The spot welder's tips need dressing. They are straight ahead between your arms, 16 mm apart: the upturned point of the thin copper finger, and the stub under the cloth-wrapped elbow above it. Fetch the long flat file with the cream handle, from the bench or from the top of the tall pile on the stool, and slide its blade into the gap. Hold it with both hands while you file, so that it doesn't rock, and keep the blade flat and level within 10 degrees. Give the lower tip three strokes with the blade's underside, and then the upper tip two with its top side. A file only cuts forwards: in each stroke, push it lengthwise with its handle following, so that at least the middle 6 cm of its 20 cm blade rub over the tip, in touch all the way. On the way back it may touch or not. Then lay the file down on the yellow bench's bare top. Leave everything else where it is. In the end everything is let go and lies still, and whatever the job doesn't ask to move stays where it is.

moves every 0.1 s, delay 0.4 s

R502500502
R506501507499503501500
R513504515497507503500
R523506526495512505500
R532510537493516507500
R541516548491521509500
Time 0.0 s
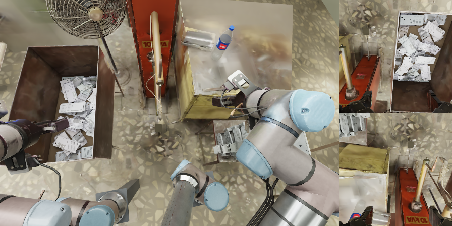C572 R562626309491588547401498484088 L410627283492588546401500484088

R549523559490525510500
R556532568488529511500
R562543576487533512500
R566555583486536512500
R569568588485539512500
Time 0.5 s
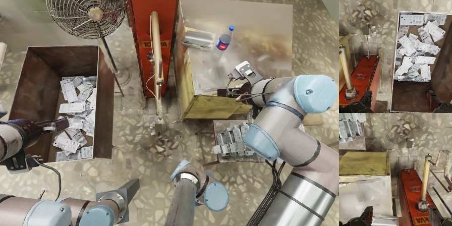C572 R570628318492590543400492497088 L410627283492588546401500484088

R553556568489530508500
R553566569488532508500
R553577570488533507500
R556594576486537507500
R544578560489530505500
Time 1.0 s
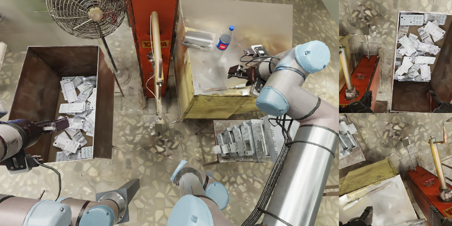C572 R588642340493594533407482533088 L410627283492588546401500484088

R543589561489532505500
R541599559488533504500
R542614560488536504500
R532593546490528503500
R530600543490529502500
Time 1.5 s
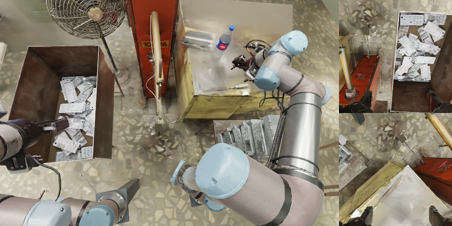C572 R604665361495597522426482564088 L410627283492588546401500484088

R526604539490528501500
R525611536490529500500
R522613533490529500500
R518608527491527499500
R514597521492524499500
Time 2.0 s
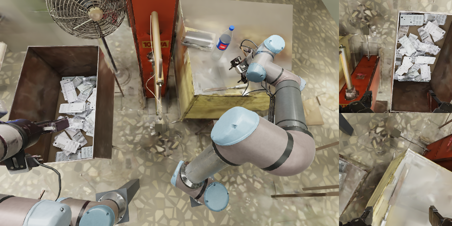C572 R615694377497599512451488586088 L410627283492588546401500484088

R510580515494519499500
R507559510496514499500
R504538506498509499500
R503522504499505499500
R501511503
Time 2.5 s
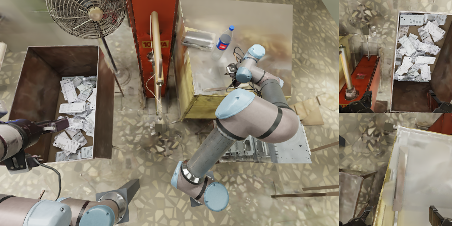C572 R621723385499600503475496597088 L410627283492588546401500484088

R501505502
R500502501
R500501501
hold
hold
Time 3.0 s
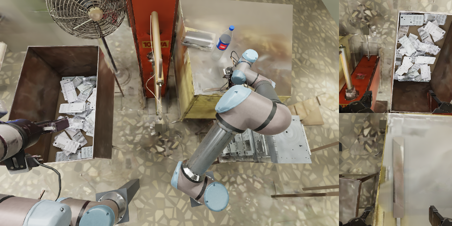C572 R623737388500600500487500599088 L410627283492588546401500484088

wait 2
R501505500500500500486
R501511499500500500486
R501516498500500500472
R501520498500499500472
R501522496499499500469
R501523496499499500472
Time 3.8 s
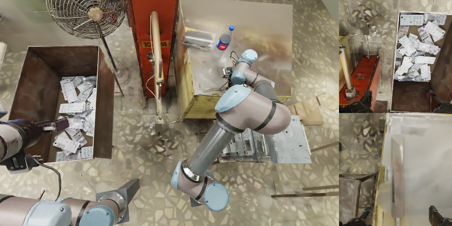C572 R623738388500600500487500599088 L411627283492588546401500484088

R501524496499499501483
R501524497500500501486
R501524497
R500524497
R500524497
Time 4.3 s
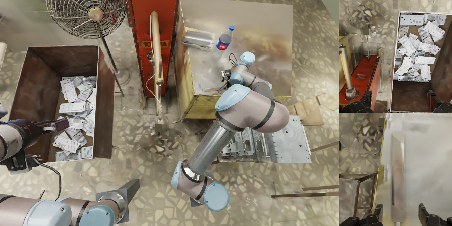C572 R623743388500600500487500599059 L411627283492588546401500484088

R500524498
R500522498
R500520498
R500516498
R500513498
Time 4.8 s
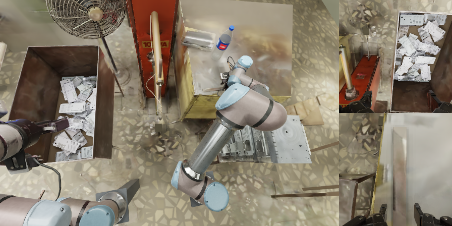C572 R623750387500600500486500599046 L411627283492588546401500484088

R500510498
R500508498
R500505499
R500503499
R500502499499499500460
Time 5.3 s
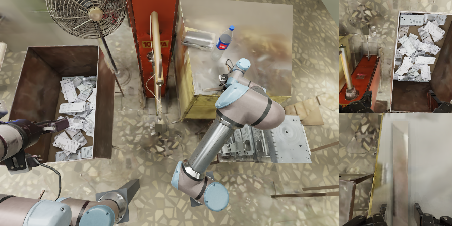C572 R623756387500600500487500599046 L411627283492588546401500484088

R500501499500499500460
R500501499500499500460
hold
R500500499500500500466
R500501499500500500474
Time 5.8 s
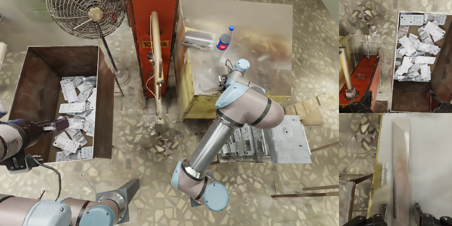C572 R623757387500600500486500599046 L411627283492588546401500484088

R500501499500500500474
R500501499500500500474
hold
hold
hold
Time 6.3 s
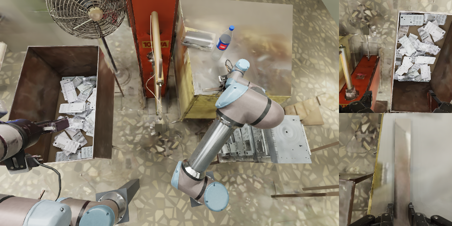C572 R624757387500600500485500599026 L411627283492588546401500484088

hold
R500498499
R500496499
R500490499
R500485499
R500479500
R500476501
R500475500
R500474501
R500479501
R500485501
R500490501
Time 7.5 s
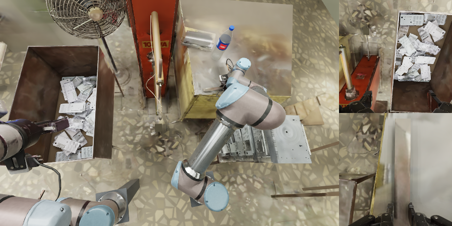C572 R623754387500600500485500599026 L411627283492588546401500484088

R501493501
R501495501
R501497501
hold
hold
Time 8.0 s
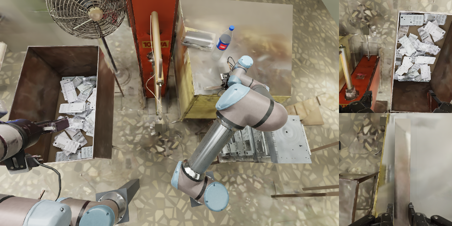C572 R623749386500600500485500599026 L411627283492588546401500484088

hold
hold
hold
R498499499
R492492498499497500490
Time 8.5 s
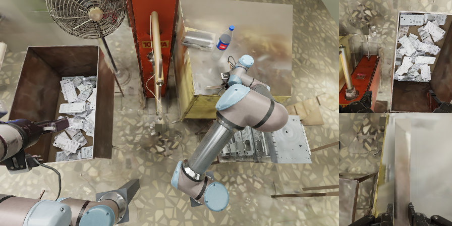C572 R624747387500600500486500599026 L411627283492588546401500484088

R483480494499492500490
R472465489499486500490
R459450483500479500490
R448437476500473500490
R437426468500467500490
R426418458500462500490
R418413447500458500490
R434433455500467500490
R430432446500464500490
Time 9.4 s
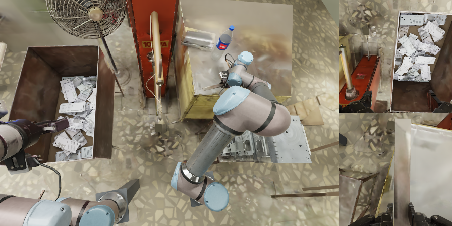C572 R617738384500600500473500596026 L411627283492588546401500484088

R425433436500460501490
R416429422500454501490
R432444434500463501490
R429446424500460500490
R427450414500457500490
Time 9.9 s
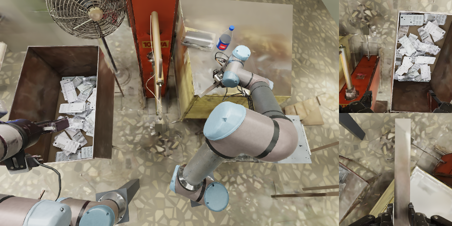C572 R596715372500600501440500580026 L411627283492588546401500484088

R422451399500452500490
R438464417500461500490
R438469409500459500490
R440476403500457500490
R439481392500453500490
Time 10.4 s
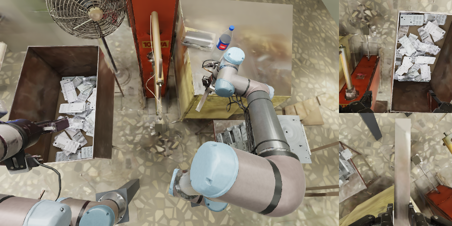C572 R574696352500600501412499548026 L411627283492588546401500484088

R441487385501451500490
R456494410500462500490
R460500412500463500490
R465506415500464501490
R466510414500463501490
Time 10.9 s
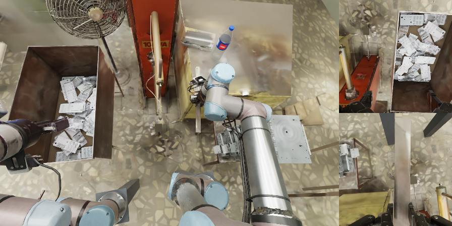C572 R552684320499600501400499500026 L411627283492588546401500484088

R469514416500463501490
R474516423500466500490
R479517433500470500490
R484516446500476500490
R489513461500483500490
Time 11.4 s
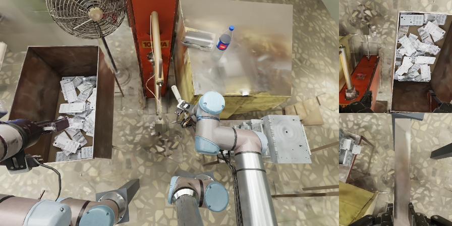C572 R540683293498600502408499460026 L411627283492588546401500484088

R493509475500489500490
R496506485500494500490
R498504491499496500490
R499503495
R499502497
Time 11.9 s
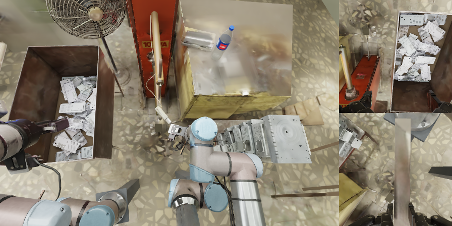C572 R534687275498600502423499436026 L411627283492588546401500484088

R499502498
R499502498
R500502499
hold
hold
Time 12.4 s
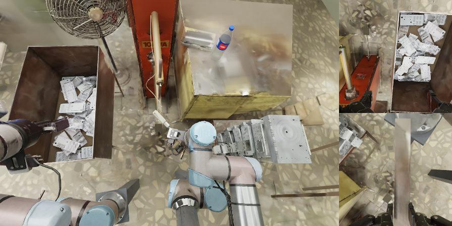C572 R533688272498600501426499432026 L411627283492588546401500484088

hold
hold
hold
R498499503501499500490
R491500511501495500490
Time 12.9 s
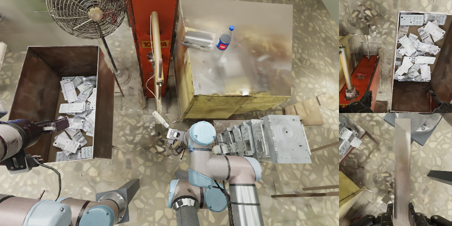C572 R533688272498600501427499432026 L411627283492588546401500484088

R479501523501488500490
R463505537501480500490
R445511549501472500490
R425521556501465500490
R406534557501461500490
R390547551501458500490
R410540537501467500490
R403549527501467500490
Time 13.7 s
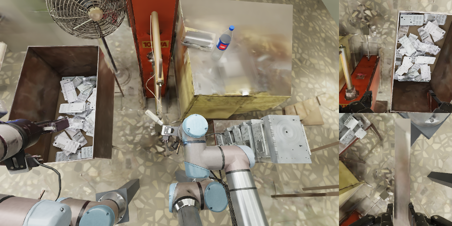C572 R525690279498600501437499422026 L411627283492588546401500484088

R402555516501469501490
R400560507501469501490
R407559500501472501490
R426549496500478501490
R449534495500485500490
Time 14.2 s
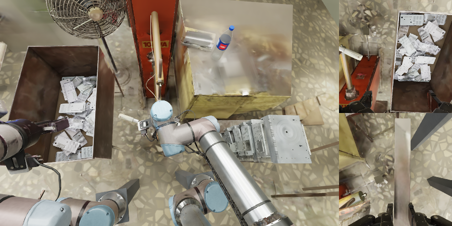C572 R498701293497600500471499404026 L411627283492588546401500484088

R469520496500491500490
R483510498500495500490
R491504499
R495501500
R497500500
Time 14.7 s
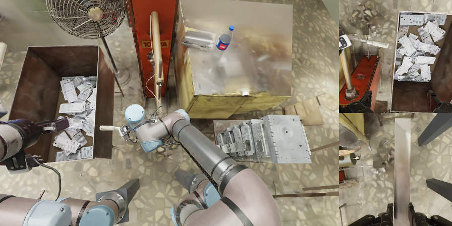C572 R474717294497600500496500400026 L411627283492588546401500484088

R498499501
hold
hold
hold
hold
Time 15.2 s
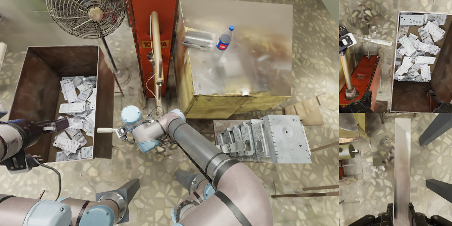C572 R471719294497600499500499400026 L411627283492588546401500484088

hold
R503500504
R505501509
R507501513
R509502516
R509502517
R510502518
R510501519
R509501518
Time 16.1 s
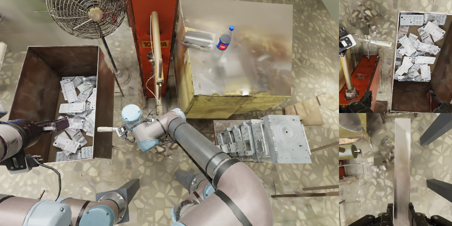C572 R472719296497600500500500400026 L411627283492588546401500484088

R507501514
R507501513
R507501513
R506501512
R506501512
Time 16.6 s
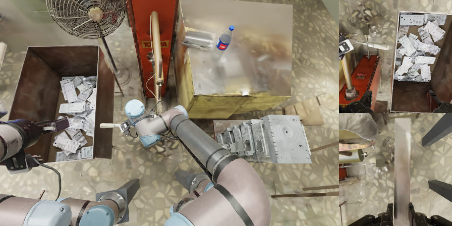C572 R474719300497600500500500400026 L411627283492588546401500484088

R506501511
R505501510
R505501509
R505500509
R504500508
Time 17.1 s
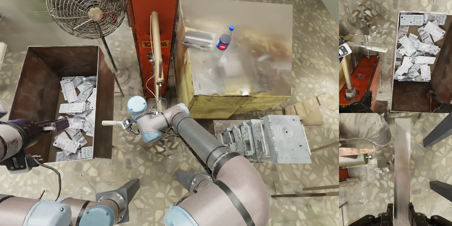C572 R476719304497600500500500400026 L411627283492588546401500484088

R504500507
R503501507
R503501506
R503501505
R503501504
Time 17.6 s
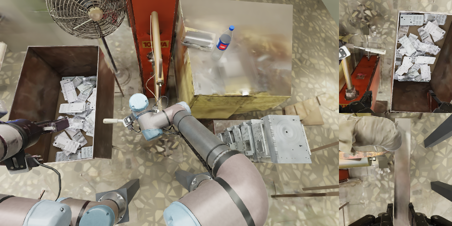C572 R478719308497600500500500400026 L411627283492588546401500484088

R502501504
R502501504
R502501504
R502501504
R502501503
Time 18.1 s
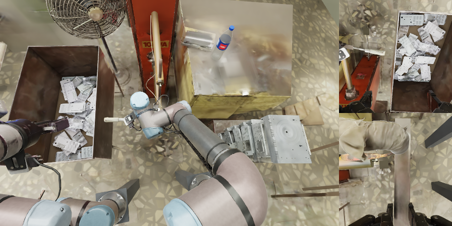C572 R479719309497600500500500400026 L411627283492588546401500484088

R502501503
R502500503
R502500503
R502500504
R502501504
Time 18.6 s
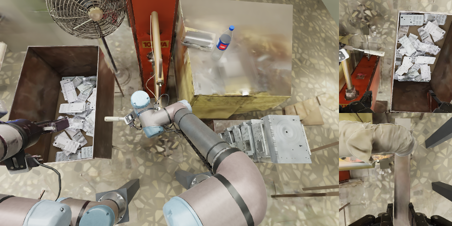C572 R479719311497600500500500400026 L411627283492588546401500484088

R502501503
R501501502
hold
hold
hold
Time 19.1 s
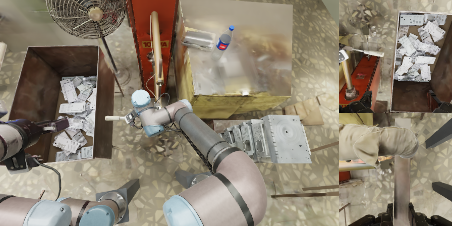C572 R480719312497600500500500400026 L411627283492588546401500484088

hold
L502503503499499499500
L508512510498497495500
L518526520495493489500
L529542532491488481500
L539561542487482474500
L548578550482477467500
L555593554477471462500
L559604554473466458500
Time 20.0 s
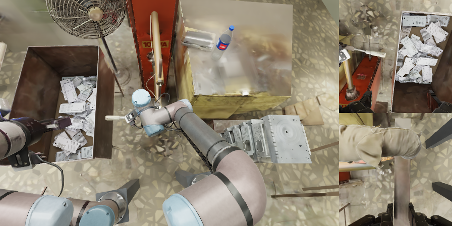C572 R480719312497600500500500400026 L412630286495589545402503482088

L546583540478473467500
L546588536474470466500
L546592532471468465500
L548600530466463462500
L548604526462460460500
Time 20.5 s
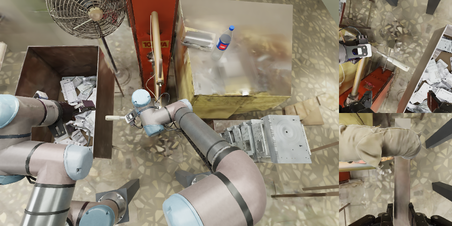C572 R480719312497600500500500400026 L427653300517594528415529456088

L544602520459459461500
L539594513459461463500
L533584508460464466500
L526571504464469471500
L520556501470475476500
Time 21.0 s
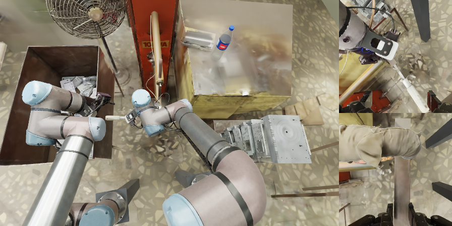C572 R480719312497600500500500400026 L441681310546588510450535421088

L514540499478482482500
L508526499485489489500
L504515499491493493500
L502508499495497497500
L501504499498498498500
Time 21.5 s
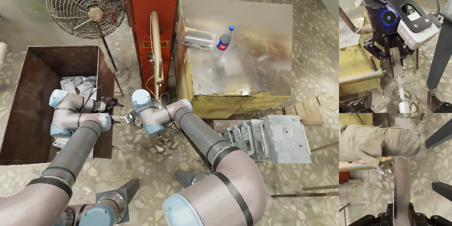C572 R480719312497600500500500400026 L451705313571570500491510401088

L500502500
hold
hold
hold
hold
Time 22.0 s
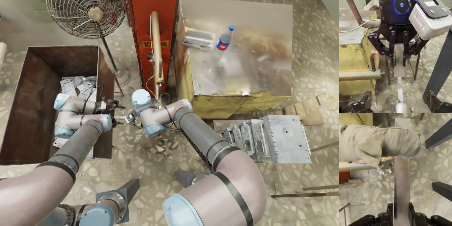C572 R480719312497600500500500400026 L453710313577564499499500400088

hold
hold
L504503499500500501460
L508506499500500501460
L508507499500500501460
L510508499
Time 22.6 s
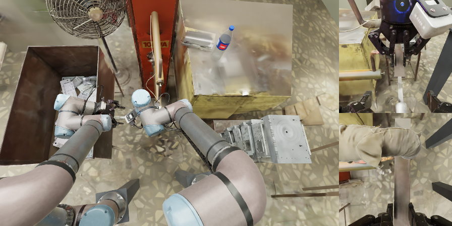C572 R480719312497600500500500400026 L453710313577564500499500400088

L510509500500501500460
L511509500500501500467
L511509500500501500481
L510508500500500500485
L510507500500500500488
